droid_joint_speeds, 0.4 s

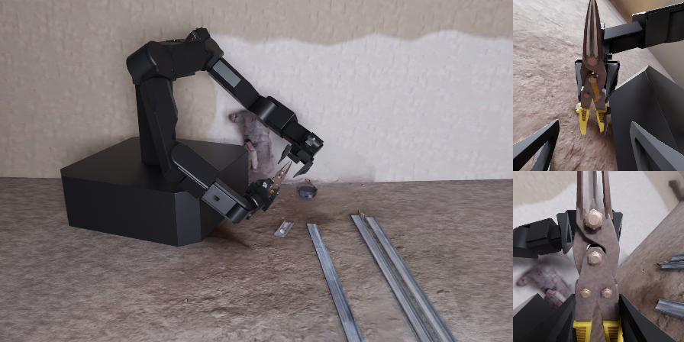R joints -31 25 63 -41 -51 69 -33, 411 -83 237, 30 93 19, 80 -14 -58, 43. L joints 47 -9 -56 31 94 -75 -69, 445 -7 284, -35 -85 -39, -82 8 57, 74. Camera 904 -1604 878, -32 88 -34, 94 34 0

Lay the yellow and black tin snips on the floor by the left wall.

[-0.01, -0.02, 0.01, 0.01, 0.02, 0.01, -0.02, 1.00, 0.00, 0.00, -0.02, 0.01, 0.09, 0.02, -0.04, 0.26]
